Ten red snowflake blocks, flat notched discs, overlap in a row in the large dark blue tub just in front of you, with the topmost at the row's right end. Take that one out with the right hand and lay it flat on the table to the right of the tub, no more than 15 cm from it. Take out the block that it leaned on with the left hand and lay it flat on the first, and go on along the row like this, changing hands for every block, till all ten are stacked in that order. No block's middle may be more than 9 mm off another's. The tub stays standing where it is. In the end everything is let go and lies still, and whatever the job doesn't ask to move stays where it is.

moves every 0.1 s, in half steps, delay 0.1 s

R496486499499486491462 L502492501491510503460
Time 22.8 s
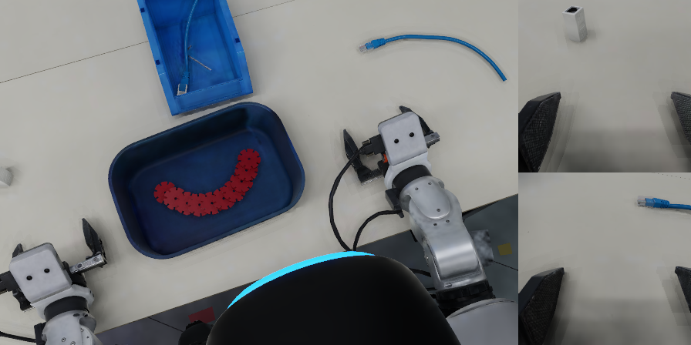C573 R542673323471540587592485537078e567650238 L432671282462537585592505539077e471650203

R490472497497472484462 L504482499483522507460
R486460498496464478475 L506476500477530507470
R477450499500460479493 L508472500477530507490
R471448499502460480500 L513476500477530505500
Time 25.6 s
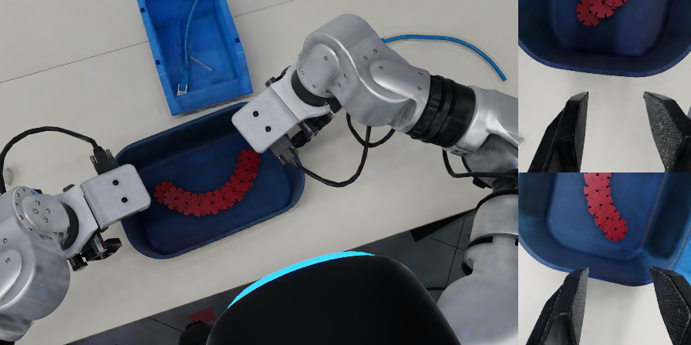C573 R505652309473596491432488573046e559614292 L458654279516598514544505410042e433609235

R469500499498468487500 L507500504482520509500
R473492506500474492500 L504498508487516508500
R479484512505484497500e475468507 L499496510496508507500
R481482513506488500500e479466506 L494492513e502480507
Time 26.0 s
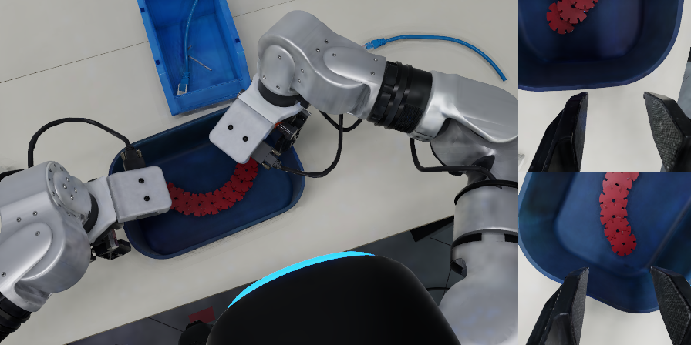C573 R502655307486598484420498560046e551611294 L461655278513599500531496405042e435607241

R482486509502488501500 L491490514506496502500e500478500
R477490507500484500500 L494488511504496499500
R474486509503482499500 L495492509503494499500
R476484509504484499500e470472503 L494488513504494499500
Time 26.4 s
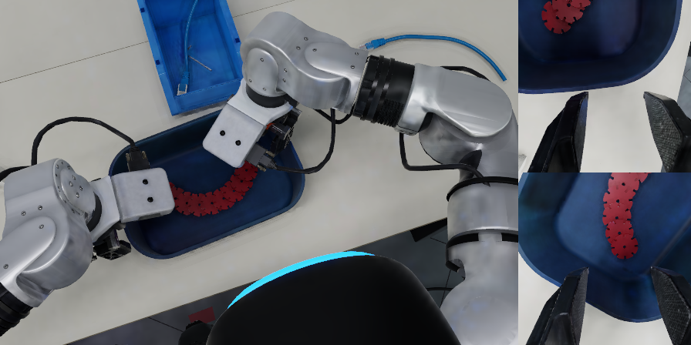C573 R500657306492598480415503553046e547609295 L460656278512599500531496405042e435606241

R481480513506490502500e480470502 L496488513506496500500
R486480512505496506500 L497492510
R484480510503500509500 L499494504
R482474511505500510500 L499496502
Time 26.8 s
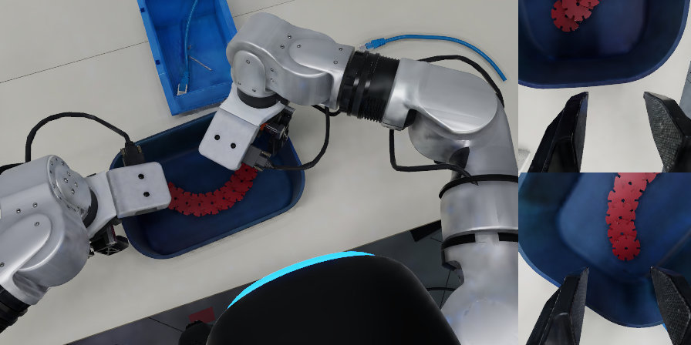C573 R501658306496598481413506549046e545607295 L460654279512599502532498405042e435605241

R482474511505500510500
R484474512505500510500
R487478508503500509500
R490484505502500507500
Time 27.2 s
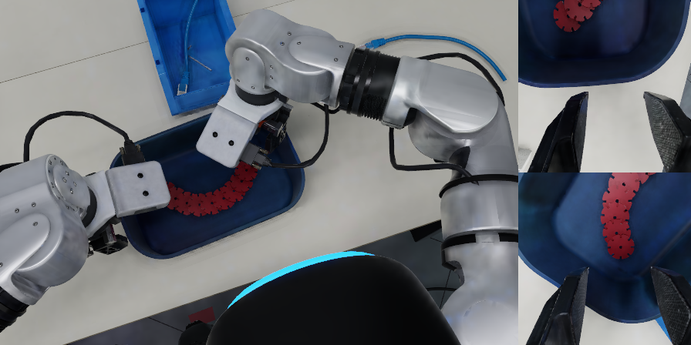C573 R499656307493598482413503549046e545606295 L460654279512599502532498405042e435605241

R495492503
R497496501
hold
hold
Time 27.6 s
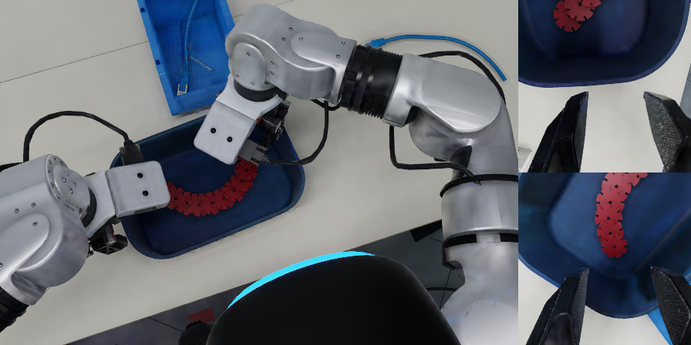C573 R498655308491598482413501550046e544607295 L460654279512599502533499405042e435605241

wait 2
R500530500500496500500
R498554499500492500500
R500558500501492498500
R502556501501492496500
R502550501501494496500
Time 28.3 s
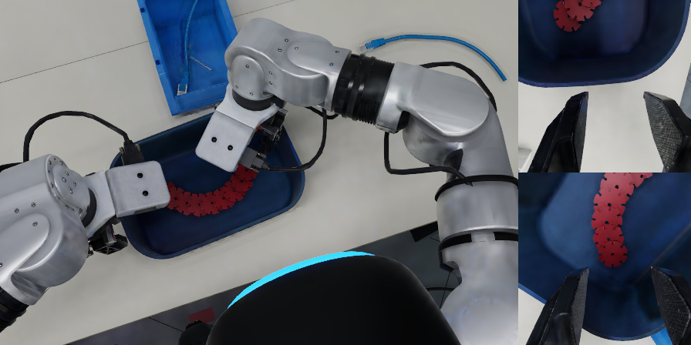C573 R497662307491598482411500546046e543609295 L460654279512599502533499405042e435605241

R503548499501494498500e488510498
R504540499e490506499
R506536495499496497500
R503526497
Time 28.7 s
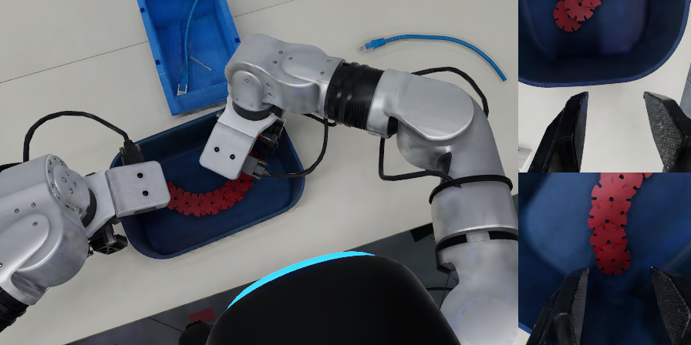C573 R497668308492598483410500544046e542611294 L460654279512599502533499405042e435605241

R504524495
R505524497
R505522497
R505522497
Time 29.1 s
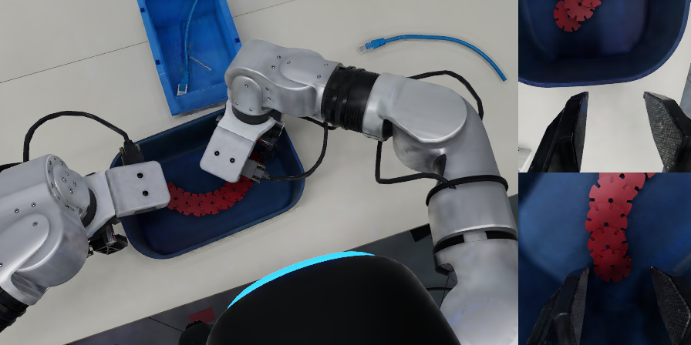C573 R497671308491598482410500543046e541613294 L460654279512599502533499405042e435605241

R505524497
R505520497
R505514497
R505510497
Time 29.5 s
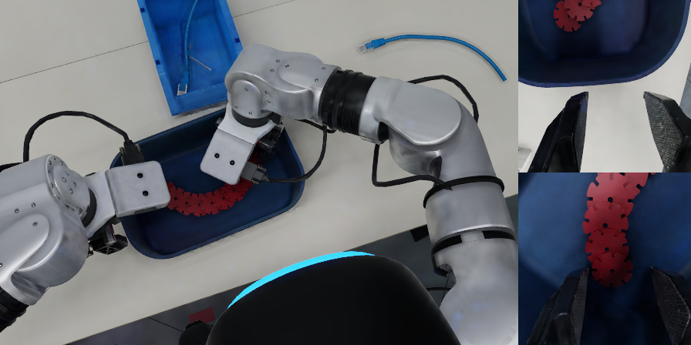C573 R497672308491598482410500543046e541614294 L460654279512599502533499405042e435605241

R506510495
R506510495
R506510495
R505508497
R503504499
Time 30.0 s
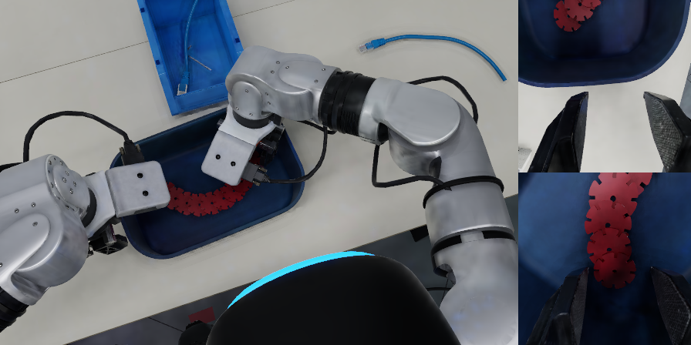C573 R498673307492598482410501543046e541614294 L460654279512599502533499405042e435605241

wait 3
R503502499
R505504497
R504504499
hold
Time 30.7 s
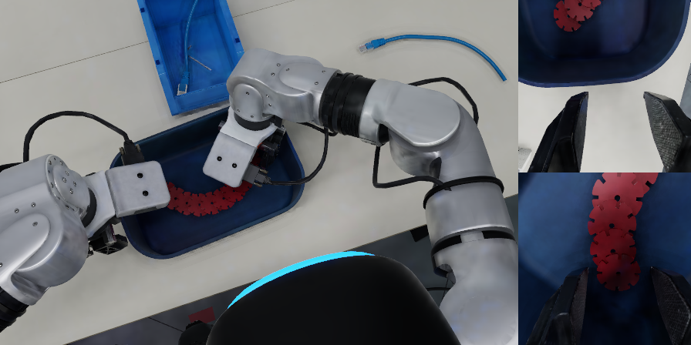C573 R498674307492598482410501543046e541614294 L460654279512599502533499405042e435605241

hold
hold
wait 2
R502500501498498499479
R501498498498498499480
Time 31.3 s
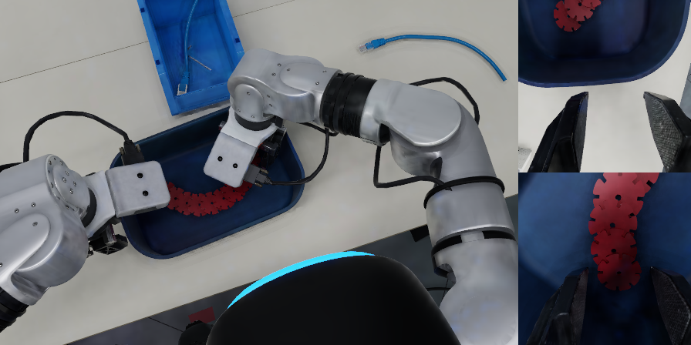C573 R498674307493598482410501543038e541614294 L460654279512599502533499405042e435605241

R499498497500500500488
R498500499500500500495
R498500499500500500495
R500500500500500500496
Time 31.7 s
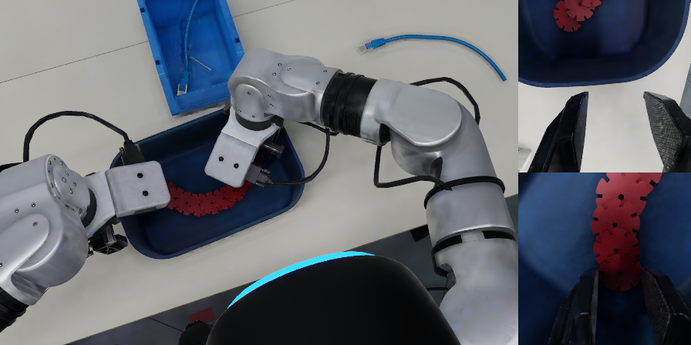C573 R498674307493598482410501543031e541614294 L460654279512599502533499405042e435605241

R499500497500500500505
hold
hold
hold
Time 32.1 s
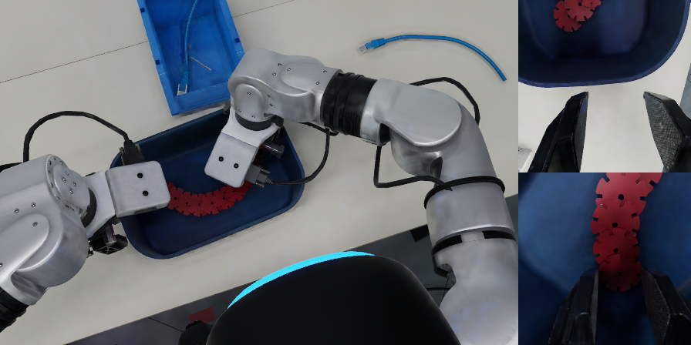C573 R498674307493598482410502543031e542613294 L460654279512599502533499405042e435605241

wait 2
R506460500503514499500
R513422498503530497500
R534398492504540495500
R545400485501542496500
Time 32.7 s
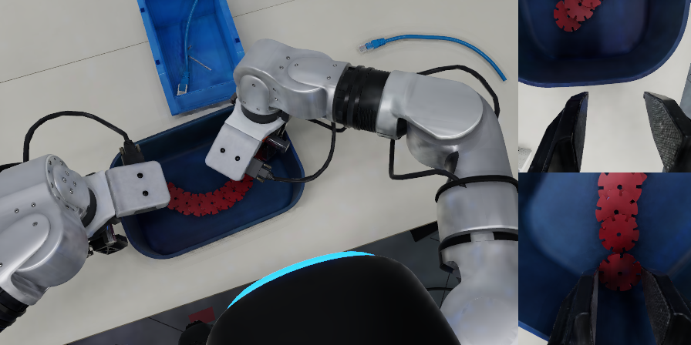C573 R503662308493599487419502558031e549607294 L460654279512599502533499405042e435605241

R560424481501540496500
R565446479501534498500
R557462480503526499500
R560484483503526499500
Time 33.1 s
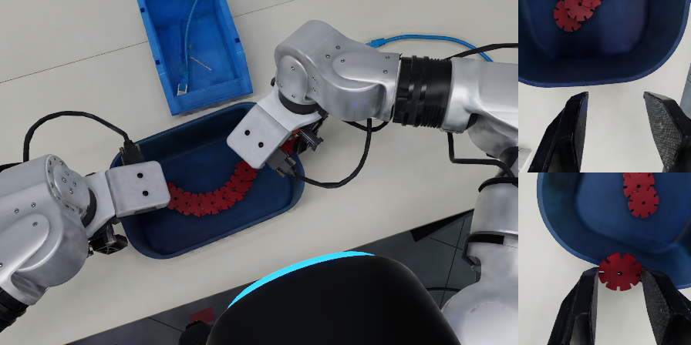C573 R514654306493599489432504573031e558601293 L460654279512599502533499405042e435605241

R561502486505528497500
R561510488504526499500e550488476
R550530486503526499500e538500480
R547550490501528496500
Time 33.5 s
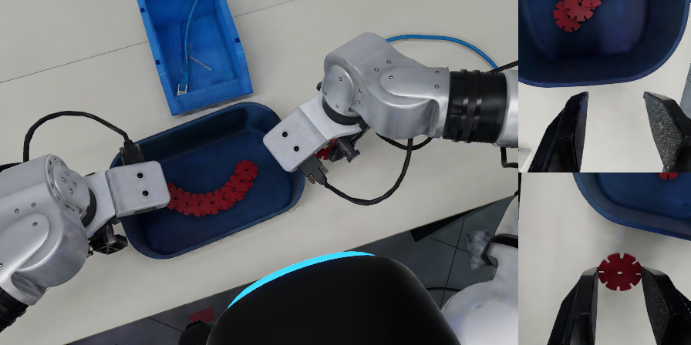C573 R525657303493600493446502584031e567600289 L460654279512599502533499405042e435605241

R538556491503528497500
R526552496503524497500
R515544498503520499500
R508538502503516499500
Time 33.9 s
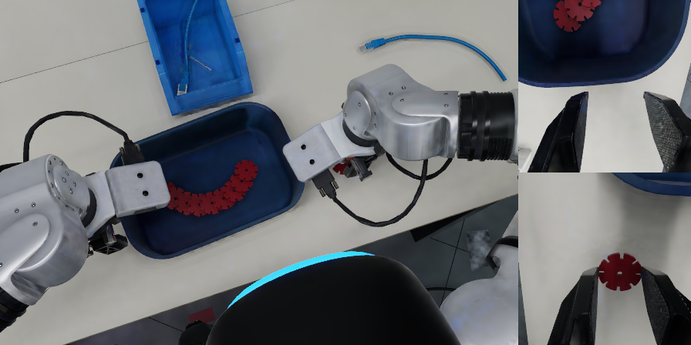C573 R530666302494600495458502591031e570603288 L460654279512599502533499405042e435605241

R506532502503514499500
R503526503503512499500
R503522503503512499500
R503518503502510501500
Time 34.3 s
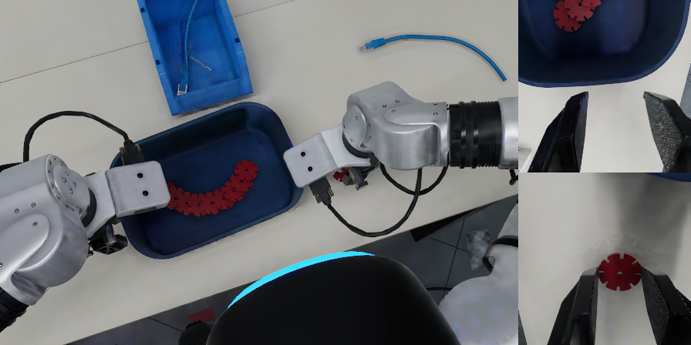C573 R530671301495600496463502593031e569606288 L460654279512599502533499405042e435605241

R501512503500508500500
R501512503
R499512504
R499514502
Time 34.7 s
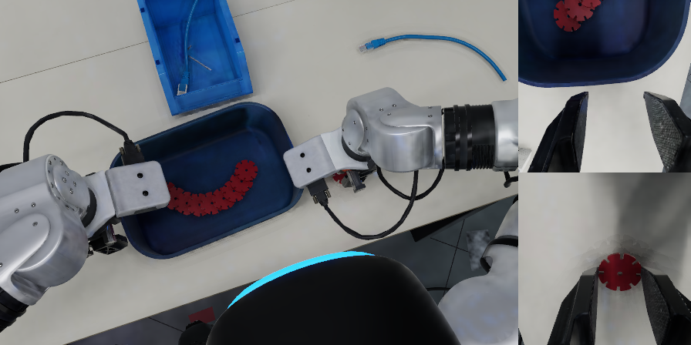C573 R531674301496600496466502594031e569607289 L460654279512599502533499405042e435605241

R499508502
R500504500
hold
hold
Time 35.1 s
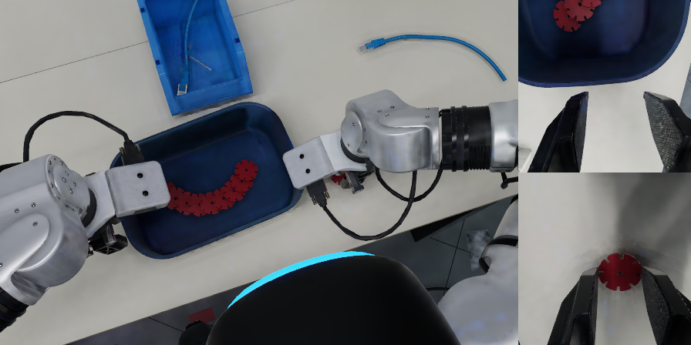C573 R531674301495600496466502594031e568608289 L460654279512599502533499405042e435605241

hold
R501502503500500500514
R501500503500500500511
R499500502502500501506
hold
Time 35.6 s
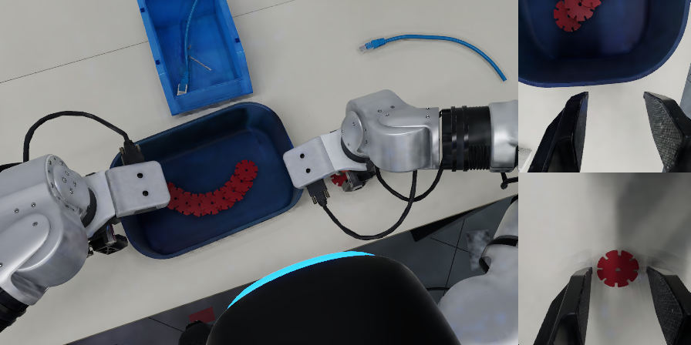C573 R531675302495600496467502594041e568608289 L460654279512599502533499405042e435605241

hold
hold
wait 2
R523482505499508502500 L521504513500488500504
R548464509499516502500 L542508526500476500500
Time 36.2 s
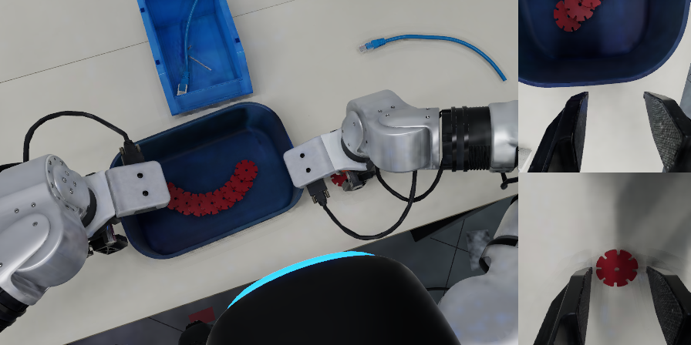C573 R534673303495600499470500595041e571606287 L462654281512599503535499406043e437606245

R554460509497520503500 L548510528498472499500
R553468504497518503500 L542510526497468501500
R558474508496518505500 L543510530499466502500
R560478508499518504500 L544508528500468500500
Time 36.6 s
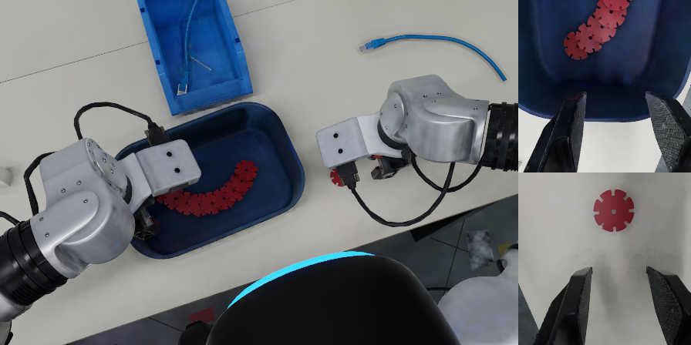C573 R544667305494600499481499598041e577602282 L470656286511599505548499412045e442608253

R563482507496518505500 L544510526498466499500
R570484511497522503500 L551514518492466498500
R567486513497522503500 L555518511490472497500
R567486513497522503500 L553518517492470498500
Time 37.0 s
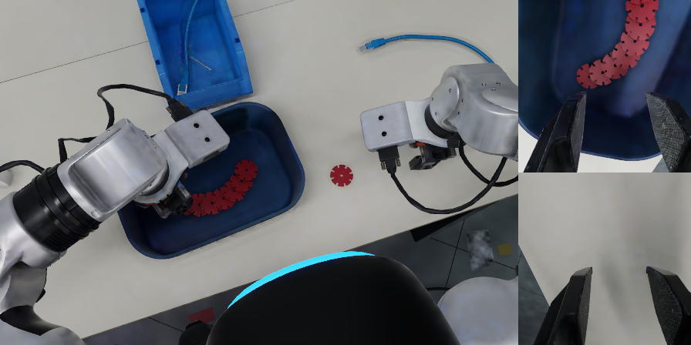C573 R555664307493600500492500600041e583598275 L478657292509599508564501423045e450605262

R572488512497522503500 L554516521494468498500
R572488510497522503500 L552514522495470496500
R572490510499522504500 L549510524497470497500e545488525
R568492509499522504500 L546510527499472497500e547508523
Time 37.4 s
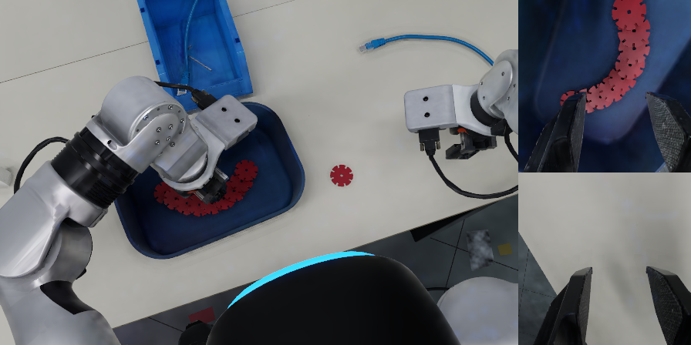C573 R569662310491600501506500600041e585596270 L488660297508599509577499436045e459608268

R564492510497520503500 L545514523498476499500
R550494507497516503500 L534514517497482497500
R532498504497510503500 L515502511498490499500
R517500499497506501500 L505500504
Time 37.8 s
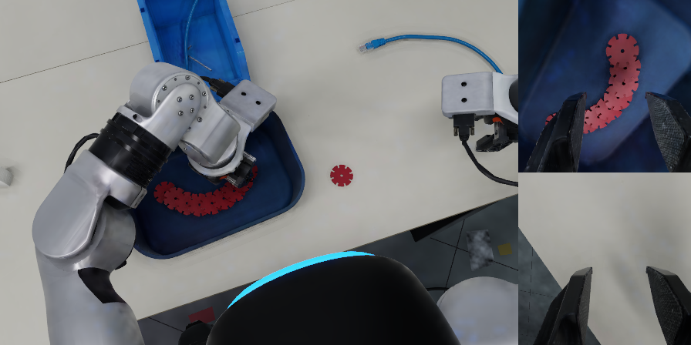C573 R576661311490600501512500599041e586595269 L492662300508599508583498445045e465610271

R508500496 L504500499
R506502495 L504500499
R506502495
R506502495
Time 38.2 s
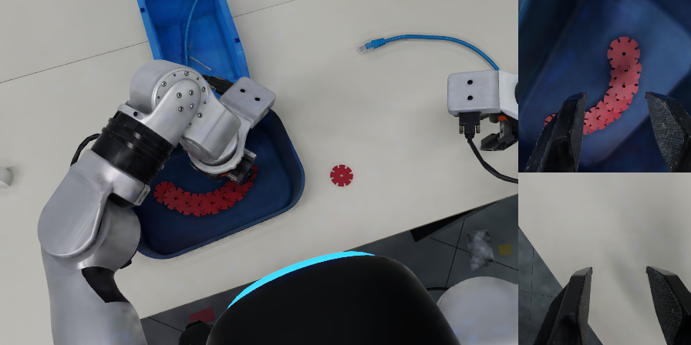C573 R576661311490600501512501599041e586595269 L493662300508599507583498445045e465610271

R505500497
R503500499
hold
hold
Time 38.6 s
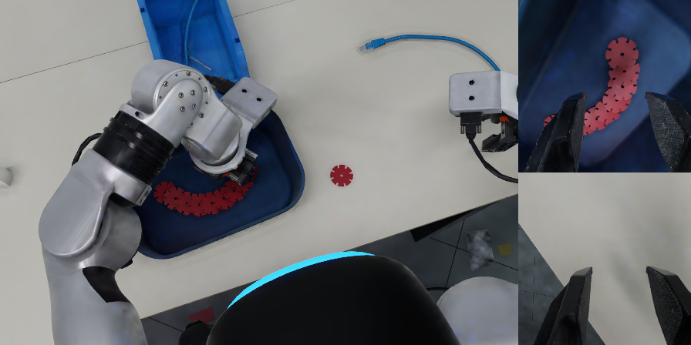C573 R576661311490600500513501599041e586595269 L493662300508599507583498444045e466610271

hold
L514516509502496501500
L522530515502492501500
L522532517502490501500
L508532513502490501500
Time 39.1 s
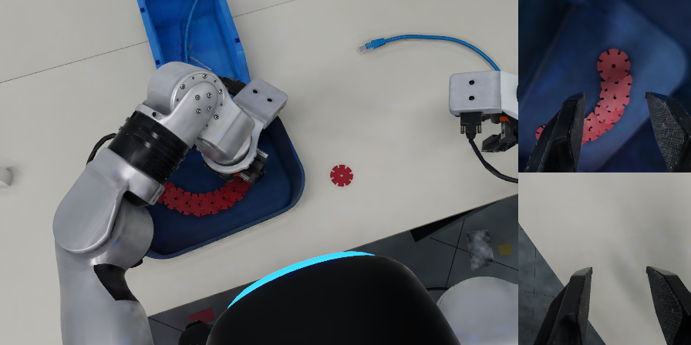C573 R576661311490600500514501599041e586595269 L497666302508599509584498446045e469612272

L503532509502492501500
L502532507500494500500
L503528505499494502500
L501524504
